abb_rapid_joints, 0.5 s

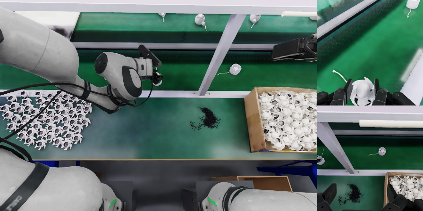R joints -3 -65 -9 -162 -5 128 -6, 353 -305 415, 52 -1 -86, -2 -100 -1, 89. L joints -140 -52 126 -138 -9 200 69, 563 14 52, 41 -54 -73, -79 -61 0, 43. Camera 76 27 720, 43 -2 -90, -1 -100 2
T_ROB_R: MoveAbsJ [-2.7,-65.0,-9.3,-162.2,-5.4,128.1,-6.2], vmax, fine, tool0;
T_ROB_R: g_MoveTo 89.1;
T_ROB_L: MoveAbsJ [-140.1,-51.8,126.4,-138.3,-8.8,200.1,69.0], vmax, fine, tool0;
T_ROB_L: g_MoveTo 42.6;

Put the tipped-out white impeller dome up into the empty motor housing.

T_ROB_R: g_MoveTo 89.2;
T_ROB_L: MoveAbsJ [-140.6,-52.4,126.9,-137.9,-8.7,200.5,69.1], vmax, fine, tool0;
T_ROB_L: g_MoveTo 2.8;
